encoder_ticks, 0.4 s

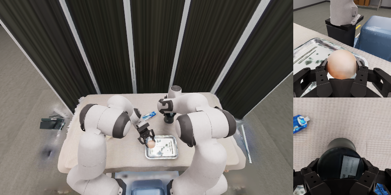R joints 12 16 -6 -129 3 145 -48, 536 -194 110, 0 0 -100, 13 -99 0, 79. L joints -23 27 3 -130 -49 105 117, 294 -31 76, -69 -52 -50, -59 81 -3, 51. Camera -84 -8 1099, 63 1 -78, 1 -100 0
2185,2226,1980,575,2081,3695,1499,79,1791,2351,2081,571,1487,3242,3378,51

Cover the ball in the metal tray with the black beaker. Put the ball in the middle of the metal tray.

2178,2077,1976,440,2057,3684,1469,39,1780,2443,2032,665,1417,3222,3332,11
